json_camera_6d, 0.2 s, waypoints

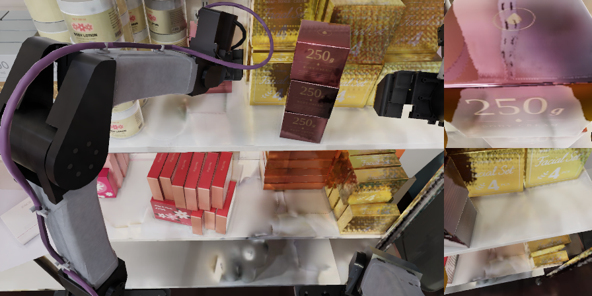R 307 -74 477, 13 -16 98, 99 12 -11, 92. L -29 -202 710, -4 -37 93, 100 0 4, 92. Camera 498, 0 -67 -74
{"right": {"position": [0.307, -0.074, 0.477], "rotation": [0.102, -0.980, -0.172, 0.987, 0.122, -0.108], "gripper": 0.092}, "left": {"position": [-0.029, -0.202, 0.710], "rotation": [0.013, -0.928, -0.373, 0.999, -0.003, 0.042], "gripper": 0.092}}

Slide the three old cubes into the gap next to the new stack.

{"right": {"position": [0.307, -0.074, 0.476], "rotation": [0.102, -0.980, -0.172, 0.987, 0.122, -0.109], "gripper": 0.093}, "left": {"position": [-0.031, -0.191, 0.662], "rotation": [-0.008, -0.920, -0.392, 0.999, -0.027, 0.043], "gripper": 0.093}}
